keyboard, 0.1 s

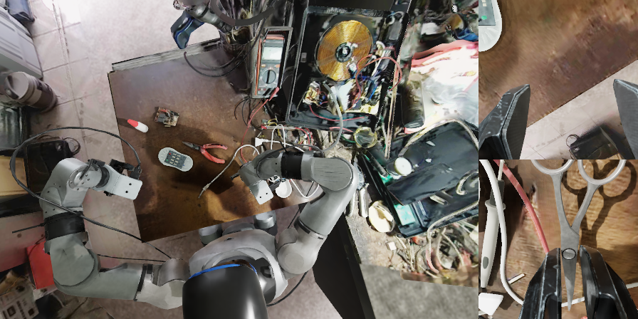R 36 672 11, 0 100 1, -87 1 -50, 12. L -309 603 -9, 16 98 -8, -37 -2 -93, 54. Camera 705, 1 100 8, 100 -1 0

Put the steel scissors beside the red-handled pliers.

R> r1 s1 x12
